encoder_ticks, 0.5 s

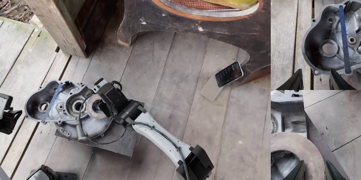R joints 52 113 99 -35 2 1, 336 105 172, 43 48 -76, 76 -65 2, 25. L joints 47 66 72 -72 35 52, 232 419 247, 64 -14 -75, -22 -98 0, 35. Camera 62 -40 1057, 34 3 -94, 9 -100 0
2637,3335,3169,1651,2076,2064,25,2585,2802,2862,1234,2444,2645,35

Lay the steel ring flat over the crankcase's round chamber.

2687,3526,3482,1561,2037,2042,15,2585,2802,2862,1234,2444,2645,35
